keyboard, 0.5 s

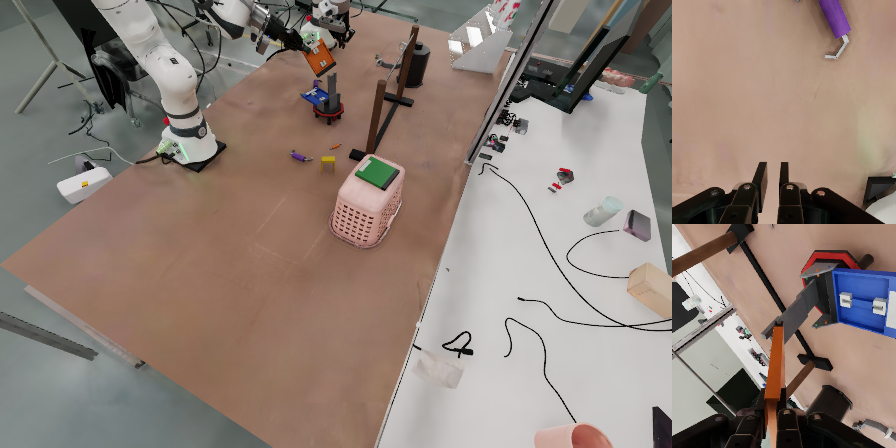R -82 592 1255, 86 50 -5, -34 66 67, 12. L 69 698 1556, 12 96 24, -90 0 44, 14. Camera 871, 5 81 58, 100 -6 0

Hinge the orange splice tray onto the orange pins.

R> a4 f64 w14 k9 q5 j7 x12 L> x1
